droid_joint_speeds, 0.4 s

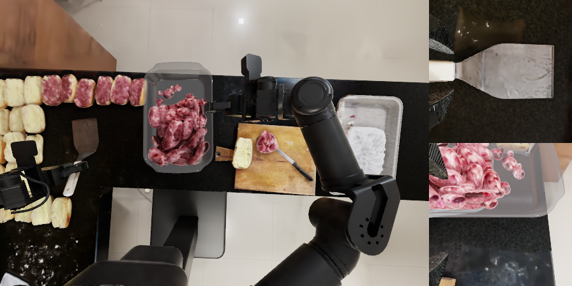R joints -82 -52 80 -75 -153 67 -45, 484 -188 144, 8 43 -90, 5 -90 -43, 95. L joints -90 103 -108 -136 132 36 57, 271 360 59, 23 4 -97, 17 -98 0, 51. Camera 336 -182 803, 5 1 -100, 4 -100 0

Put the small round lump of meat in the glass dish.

[0.00, 0.00, 0.00, 0.00, 0.00, 0.00, 0.00, 0.00, -0.06, 0.06, 0.13, -0.03, 0.17, 0.11, 0.11, 0.45]
